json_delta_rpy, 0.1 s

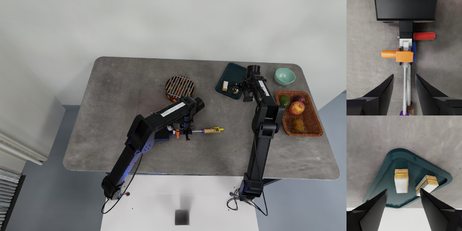R 590 -348 60, 50 4 -86, -7 100 0, 53. L 307 -27 50, -1 0 -100, 100 6 -1, 32. Camera -126 47 979, 49 -1 -87, 1 -100 2

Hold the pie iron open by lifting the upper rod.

{"right": {"grip": 0.59}, "left": {"position": {"x": 0.0, "y": -0.2, "z": -2.4}, "grip": 0.38}}
